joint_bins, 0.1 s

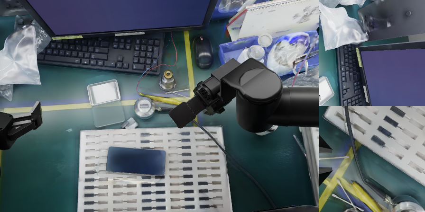R joints -57 -39 94 -112 21 46 66, 349 -98 47, 2 4 -100, 86 51 4, 23. L joints 25 19 31 -152 15 70 -30, 357 334 238, 79 -20 -58, -26 -97 -2, 107. Camera 158 47 848, 24 -2 -97, -9 -100 0

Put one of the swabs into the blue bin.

128 129 129 130 128 127 128 54 128 128 128 128 128 128 128 255
